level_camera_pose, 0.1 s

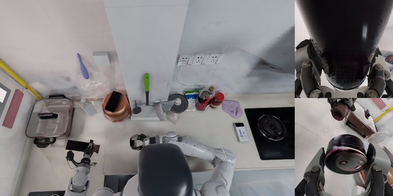R -106 1061 228, -99 12 -4, -11 -62 78, 68. L -394 1124 231, -3 41 91, 34 -86 39, 79. Camera 1307, -1 89 46, 100 1 0
R473765307401512496489438578068 L401781308497541591534414539079

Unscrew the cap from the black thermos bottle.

R473763306401508485484438576027 L392781304487541590541420543040
